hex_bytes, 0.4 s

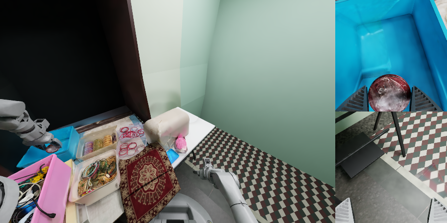R 267 850 377, 2 88 48, 100 -2 -1, 119. L -786 539 397, -32 92 22, 90 22 38, 68. Base. Camera 651, -1 55 84, 100 2 0

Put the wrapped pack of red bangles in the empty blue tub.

8008008008008008000277BF81093183B86879E76D800800800
